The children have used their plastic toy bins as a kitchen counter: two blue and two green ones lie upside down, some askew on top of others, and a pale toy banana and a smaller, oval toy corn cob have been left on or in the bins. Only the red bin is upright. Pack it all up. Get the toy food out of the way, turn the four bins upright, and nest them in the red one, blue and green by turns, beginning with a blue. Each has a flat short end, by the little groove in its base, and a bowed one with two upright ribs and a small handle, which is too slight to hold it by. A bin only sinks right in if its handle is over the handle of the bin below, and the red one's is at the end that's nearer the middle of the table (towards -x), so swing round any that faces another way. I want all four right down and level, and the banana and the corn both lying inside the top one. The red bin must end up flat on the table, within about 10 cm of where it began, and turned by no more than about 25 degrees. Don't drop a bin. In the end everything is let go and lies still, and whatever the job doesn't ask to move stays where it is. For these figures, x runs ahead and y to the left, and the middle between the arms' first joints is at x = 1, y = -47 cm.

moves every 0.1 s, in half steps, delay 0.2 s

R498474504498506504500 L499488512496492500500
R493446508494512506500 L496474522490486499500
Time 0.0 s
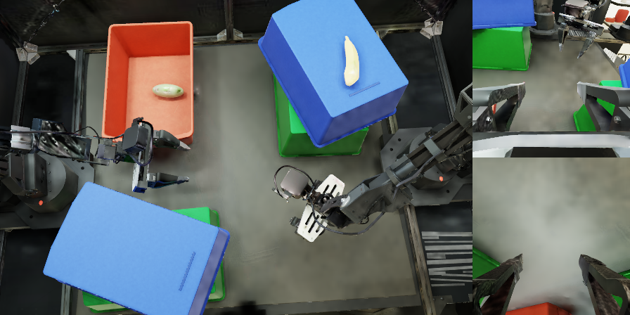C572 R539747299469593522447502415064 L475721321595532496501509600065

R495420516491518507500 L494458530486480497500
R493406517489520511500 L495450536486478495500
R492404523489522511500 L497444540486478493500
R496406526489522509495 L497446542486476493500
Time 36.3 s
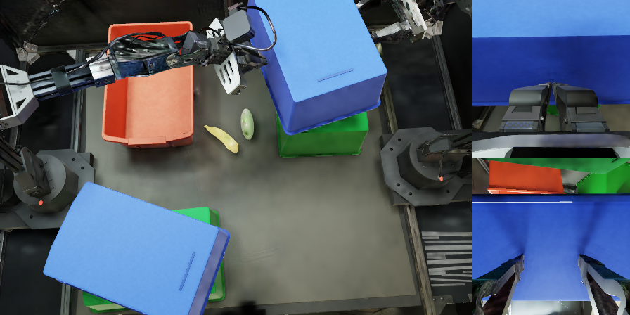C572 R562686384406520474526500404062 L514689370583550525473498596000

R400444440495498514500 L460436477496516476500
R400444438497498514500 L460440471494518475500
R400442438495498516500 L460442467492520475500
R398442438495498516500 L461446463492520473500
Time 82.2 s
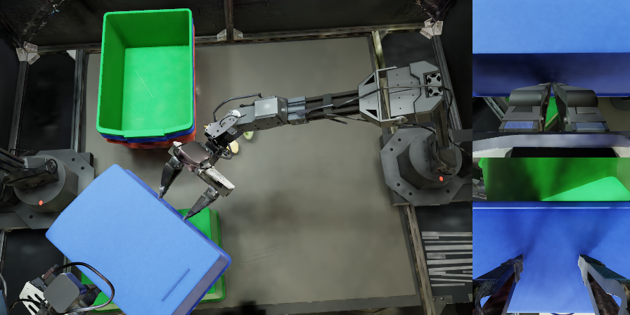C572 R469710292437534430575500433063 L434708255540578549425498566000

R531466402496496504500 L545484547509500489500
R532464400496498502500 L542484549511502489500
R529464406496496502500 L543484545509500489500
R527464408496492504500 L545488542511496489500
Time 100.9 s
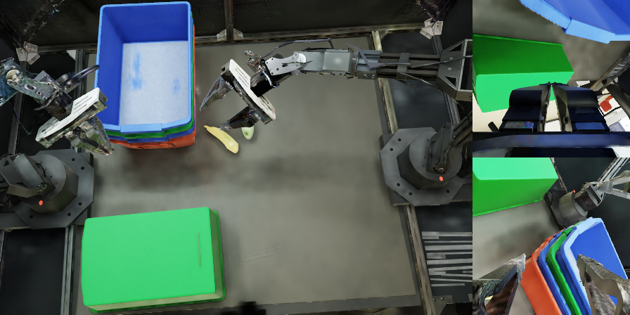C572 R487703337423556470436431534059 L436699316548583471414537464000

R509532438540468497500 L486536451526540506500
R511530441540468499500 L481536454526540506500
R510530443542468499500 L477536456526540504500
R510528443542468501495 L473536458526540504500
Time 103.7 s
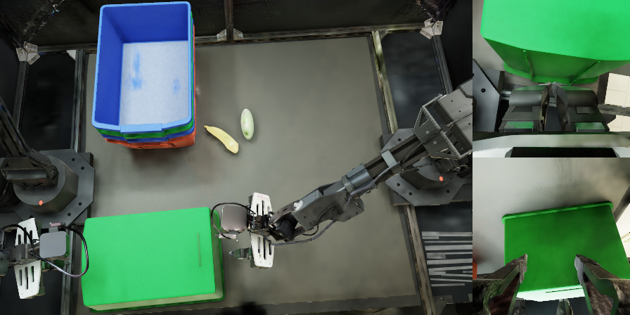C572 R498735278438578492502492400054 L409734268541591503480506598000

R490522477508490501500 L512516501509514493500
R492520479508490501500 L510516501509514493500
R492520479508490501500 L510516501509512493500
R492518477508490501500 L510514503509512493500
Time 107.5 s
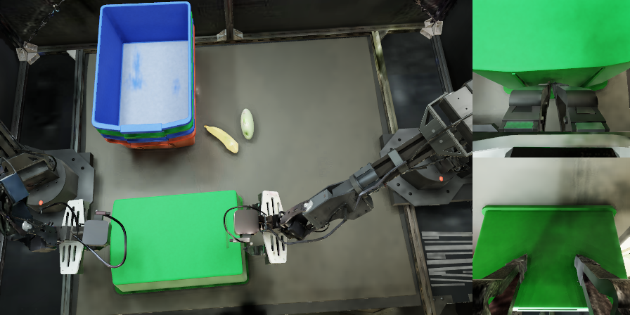C572 R508740283441581497506501400054 L432739281547588501500499600000

R559494520502510498500 L572492532496504498500
R549494518502508498500 L560492527
R553498516502510498500 L566490523494500496500
R563500515502512498500 L577486518494506494500
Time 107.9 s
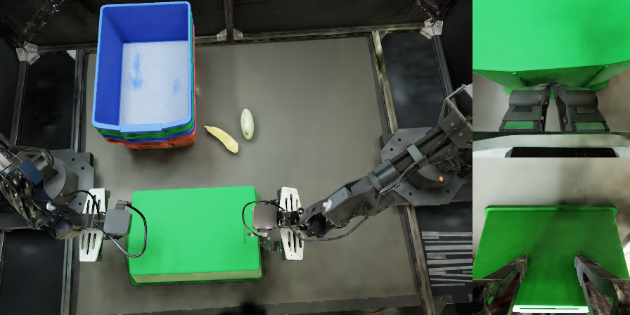C572 R517739285442582500502501400054 L441740287547588500503499600000

R553502512502508498500 L567484515494502494500
R555504510502510496500 L571482517492500493500
R563506513504514496500 L581482518492506493500
R553506512504510496500 L571480515492502493500
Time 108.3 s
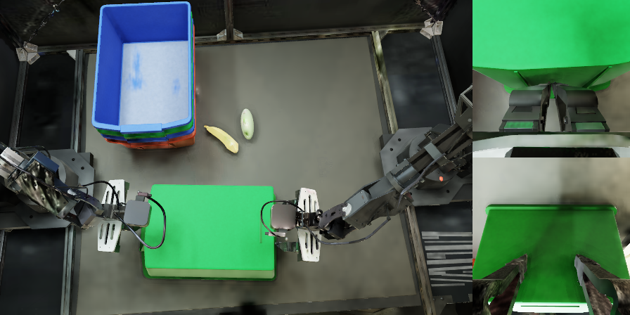C572 R525739285443582502497501400054 L449740290547588498508498600000

R556506508504510498500 L575478518493502491500
R562506509504516496500 L583478520495506492500
R550506508504512496500 L573478518495502492500
R552506508504514496500 L577476522493502491500
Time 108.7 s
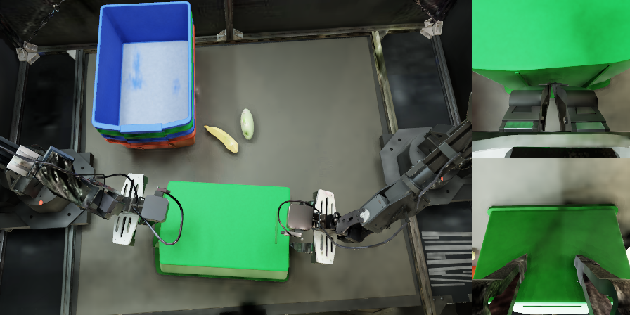C572 R535739284444583507489501401054 L460740294547588494516499599000

R560506509504518498500 L585478522495508492500
R547508512506514498500 L575476520493502489500
R548506506506516498500 L579474522493504489500
R554506506506520498500 L584476524497510492500
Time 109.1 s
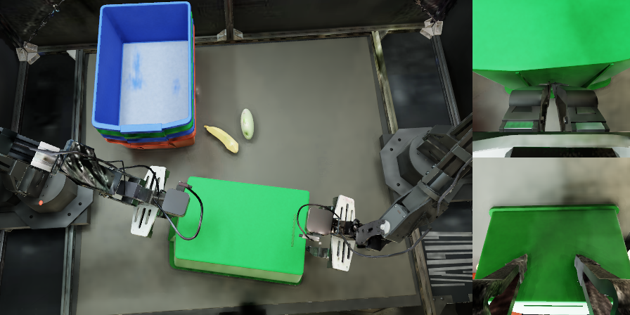C572 R543739282445583511483501401054 L468740297546588491522499598000

R543506509506516498500 L575472522495504492500
R541506509506518498500 L578472526495506490500
R546506507504524498500 L584472526495512490500
R533506509506520500500 L575472522495506490500
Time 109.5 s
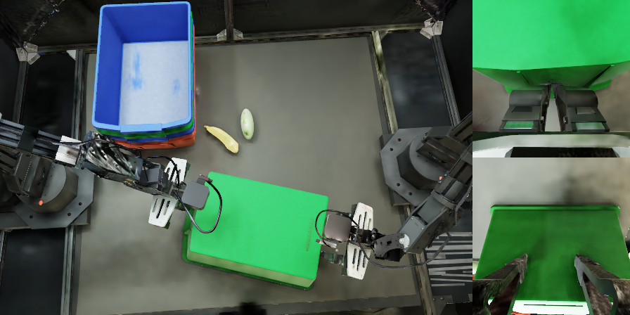C572 R552739279447583516474502403054 L479740300545588486531499595000

R529504508506522500500 L576470526495506492500
R530502502506526500500 L586468527497514490500
R522502506506522500500 L575466520497510490500
R516504507508526501500 L581464522495512488500
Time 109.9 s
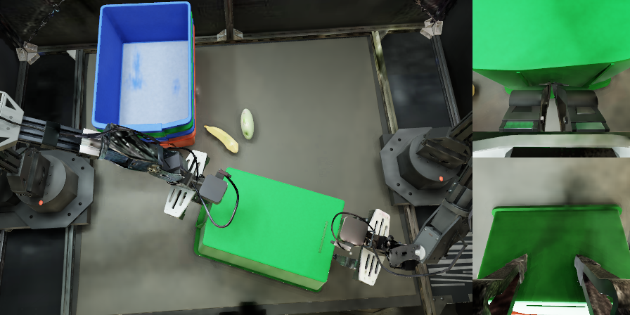C572 R559739277449583521466502406054 L487740304544588482539499592000

R518504505508534503500 L587464519495522488500
R509504511508528503500 L577464514495516488500
R503502512510532503500 L581460512493518487500
R499502510508540503500 L589460515495528488500
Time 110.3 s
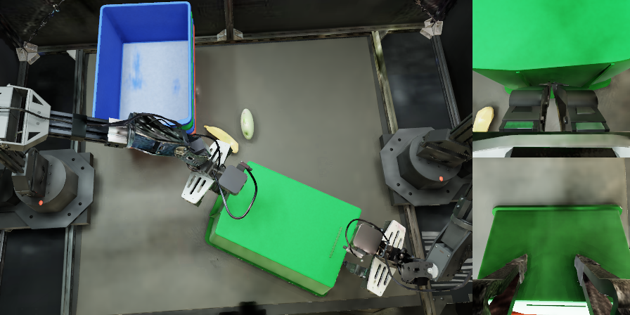C572 R565739274452583527454502411054 L497740310541588477550499586000

R495502516510536503500 L576458506495522488500
R483500519510538503500 L578456506493526487500
R477500516510546505500 L584456508493536487500
R462500521510554505500 L583456512493544489500
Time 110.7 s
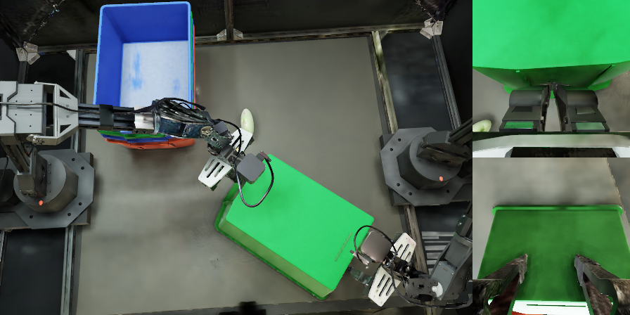C572 R567739270456583534442502419054 L506740316537588471562500578000

R450500526510556503500 L577454510493546489500
R437498535510554503500 L564456503493542487500
R431500543512550503500 L554452496493538487500
R443498540510538503500 L539456489495526490500
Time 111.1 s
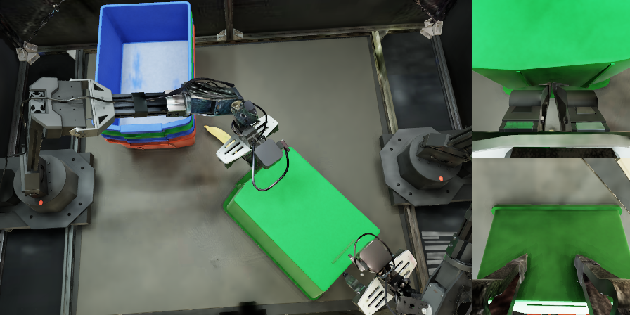C572 R564739266466583544423502436054 L517740326527588461581501558000

R457496533506528502500 L525460484495516492500
R476494524504518502500 L515464483497510492500
R485492515502514502500 L511468493498504494500
R491492509502510500500 L506472504
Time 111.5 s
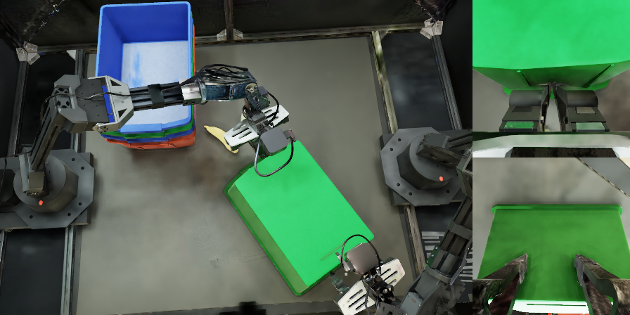C572 R560738266471583548416502445054 L519740330523588458587502550000

R496494504500506500500 L505474514500500494500
R498494502 L505472518500498494500
R507484490 L500458530500496494500
R513474481 L495446544500496494500
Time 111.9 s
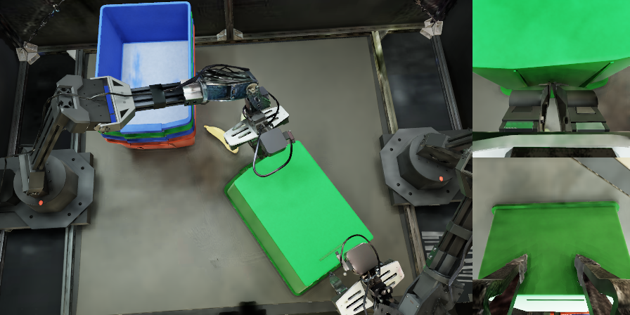C572 R559737265472583548415501448054 L518741330520588457588503548000

R513480487 L499446536501496492500
R508492497 L506448523501496490500
R502500504 L511450511501496488500
R502500506 L514450505501498488500
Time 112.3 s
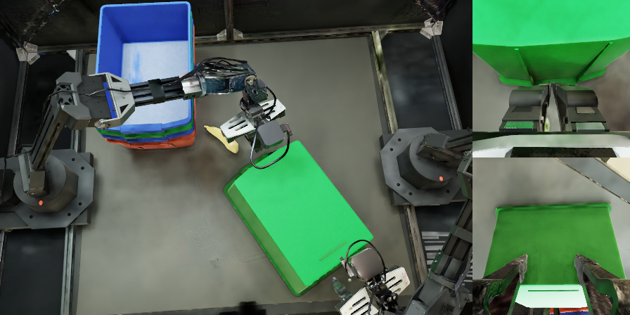C572 R560733261472583547414500448054 L516741335518589458587505549000

R502502506 L516448505501498488500
R500500506 L514452507501498488500
L512456505499498490500
R500502504 L508470507499498492500
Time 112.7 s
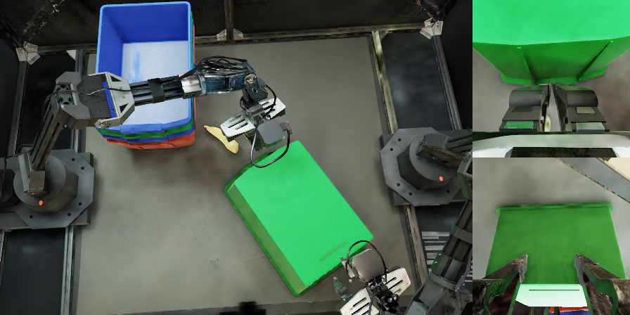C572 R560734262472583549414501449054 L516738335520588458587504549000

L504484504
L502492502
hold
hold
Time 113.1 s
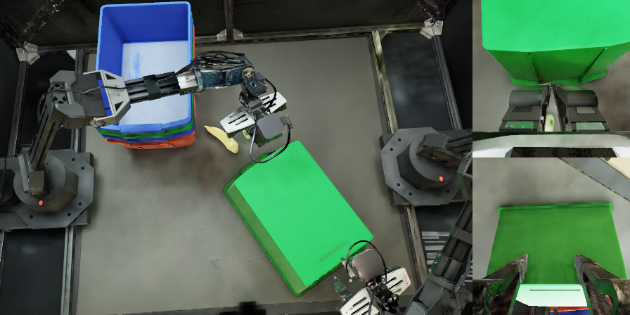C572 R560734262472583549414502449054 L517735336523588458587501549000

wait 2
R508488501494496494500 L496490496504494502500
R514476501491492489500 L493484491506490504500
R522454502481486483500 L483478483509484509500
R528440506478482476500 L476476470511482511500
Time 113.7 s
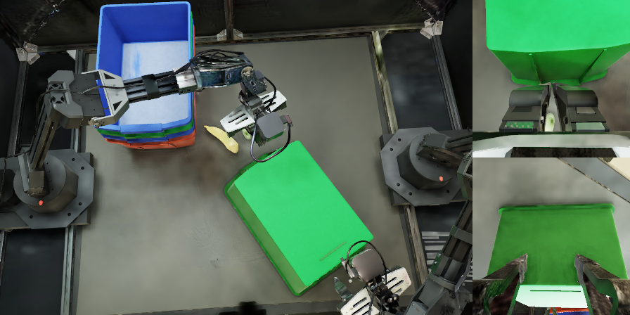C572 R561733261474584547415503447054 L517732337525588460585500553000

R529434514474478474500 L471472460513478513500
R529432520474476472500 L469472458513476513500
R520432534472474474500 L469476458513474511500
R515438543474472476500 L469478460513472509500
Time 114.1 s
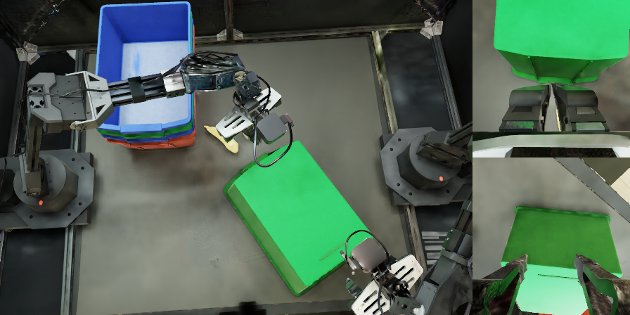C572 R566722262483593532425508435054 L514724333526592470576500565000

R504444558473472480500 L469484458512470507500
R497452566473470482500 L471486454512470507500
R496472548483482489500 L480498468508482507500
R494480552483480493500 L483504465508482505500
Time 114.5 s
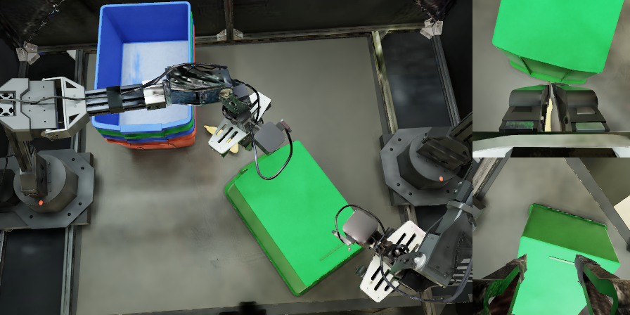C572 R568711271492599514440507420054 L509717327529594482562496579000

R495484560481472493500 L481506462508476503500
R490486551482478495500 L482510467506480502500
R490492555482478499505 L483510459506480502500
R495498560480468500505 L481512454506472502500
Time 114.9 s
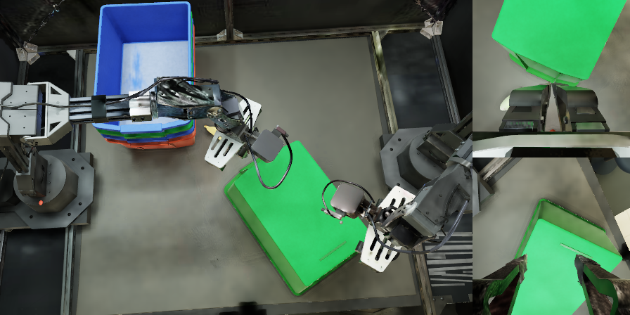C572 R566707279494600504451501413054 L507715323531595489552493585000

R493500564476466504505 L480514452506468502500
R496506558475466506500 L480516446506470500500
R501512544475464510500 L482522450508470501500
R501516534475464512500 L486524453508470499500
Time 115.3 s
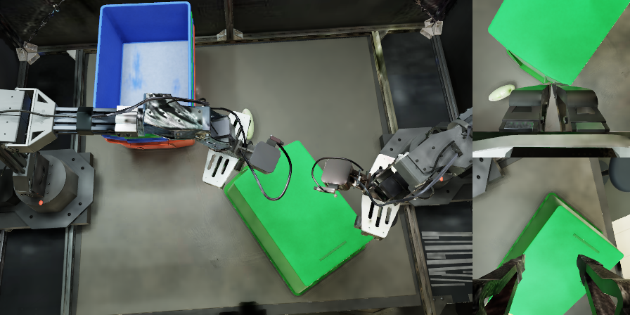C572 R565706292494599489474488404060 L505713315534594497532491594000

R504520526477466514500 L486530451506470498500
R502522522477468518500 L486532453506470496500
R502530524478468522505 L488536451506470494500
R502534530480470525505 L490540447506468494500
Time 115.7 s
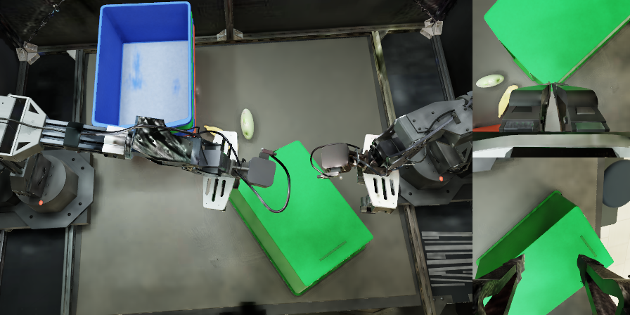C572 R566708297490596476496475403060 L503714308536593505513489599000

R501546538486472527500 L492550443505468492500
R501556542488474531500 L494560441507468492500
R501566542492476531500 L498570444507468490500
R499572542495478534500 L500582442507470492500
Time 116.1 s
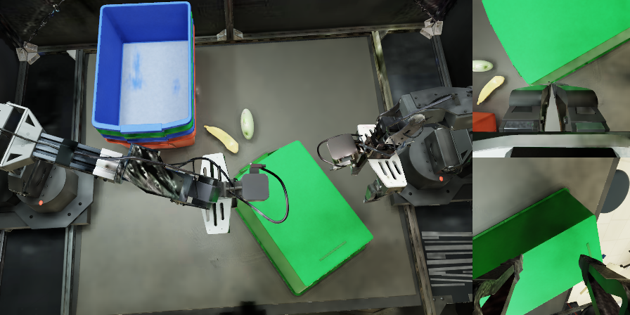C572 R567715305479590463526468409064 L501717298542590515486490598000

R498552524496488522500 L499568460506484496500
R495552518498492522500 L501572464506484496500
R495562516500486530500 L503582462507478492500
R491572519503486536500 L505596456507474490500
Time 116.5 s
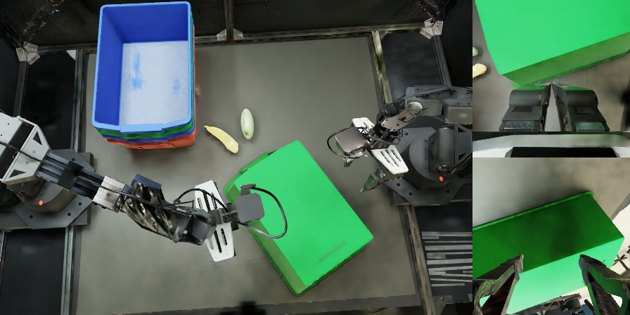C572 R567725311468586459543475413064 L502723290545586522468493594000

R487570519503490536500 L504596452507476488500
R491548511500498522500 L498576468508486495500
R493544510504502520500 L502570480509488491500
R494544506510500523500 L505568486507484486500
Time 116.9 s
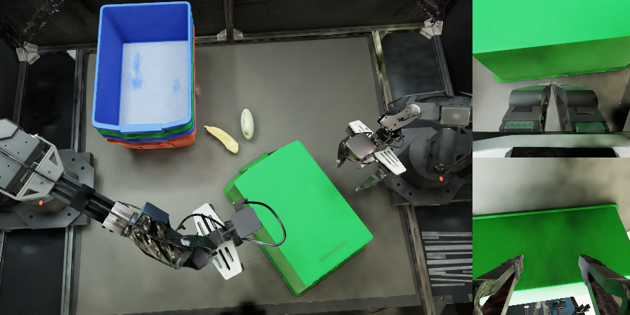C572 R566735315454579459556490418064 L504733282549582529451498587000

R494536506509502517500 L503560488507488490500
R492526497502504506500 L506550496508498501500
R489520491 L512544505510504505500
R491520487 L517538511508504505500
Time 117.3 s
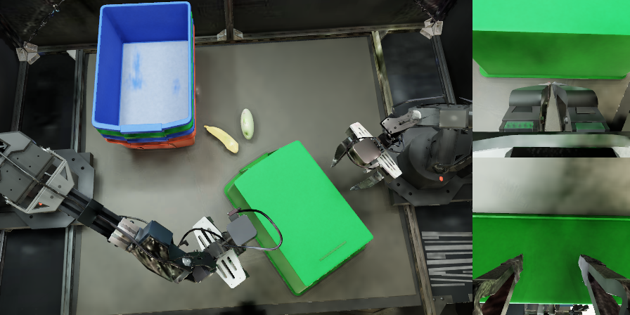C572 R564740317444575464557503418064 L506739280552579533443502582000

R493520489496500496500 L519532513508502503500
R495516490 L517528515506502502500
R497514492 L513530513508502505500
R497514492 L513528513506502504500
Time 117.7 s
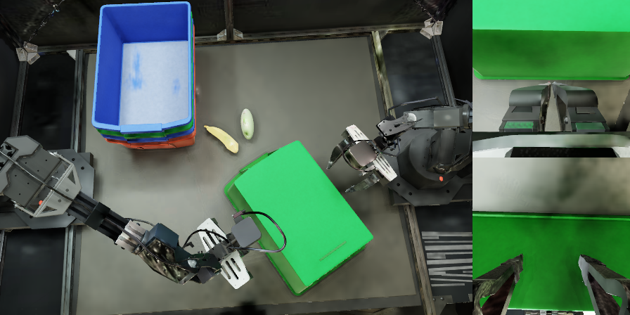C572 R562742316444575464557503418064 L508741281552579533444502583000

R495512492 L513530513506500504500
R495514492 L513528513506500502500
R496510494 L509526511506502502500
R498508496 L503524508506502504500
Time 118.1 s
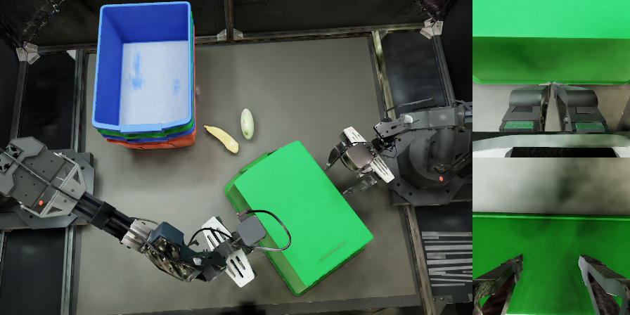C572 R561743315444575464557502418064 L510742281552579533444502583000

R500506496 L502522506506502504500
R500506496 L501524508508502505500
R500506496 L499526508508502505500
R500506496 L499524508508502503500
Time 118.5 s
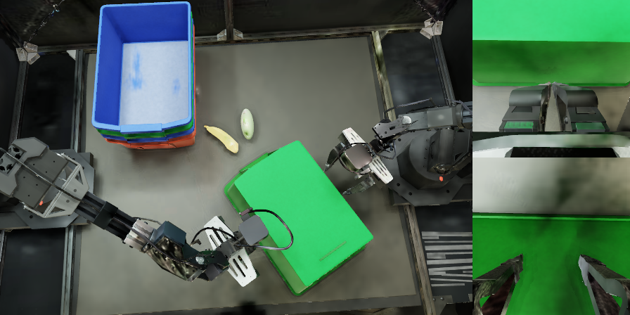C572 R561743315445575464557502418064 L511742282552579533444502583000

R500504498 L499518508
L500510504
L498508502
L498506502
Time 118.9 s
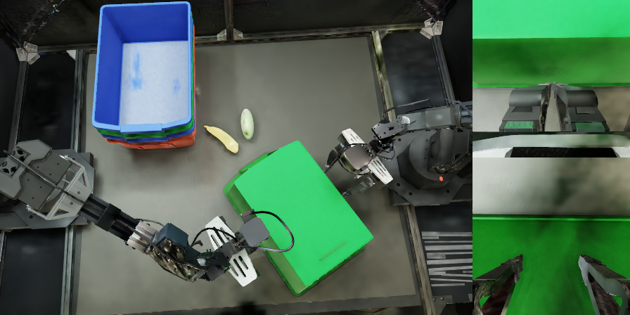C572 R561744314445575463557501418064 L511744282552578535445499584000

L498502504
L496504500
hold
hold
